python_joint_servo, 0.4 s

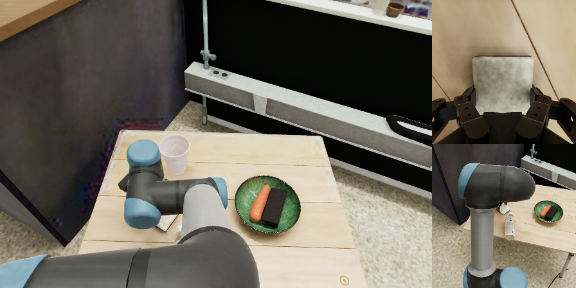R joints -177 -62 107 -134 -90 -54, 569 168 23, -1 0 -100, 84 -54 -1, 67. Camera 145 27 822, 66 -4 -75, -4 -100 2
arm.servo_j([-3.084, -1.090, 1.860, -2.335, -1.570, -0.947])
arm.gripper.move(0.067)

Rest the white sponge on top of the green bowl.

arm.servo_j([-3.156, -1.212, 1.834, -2.192, -1.571, -1.019])
arm.gripper.move(0.022)
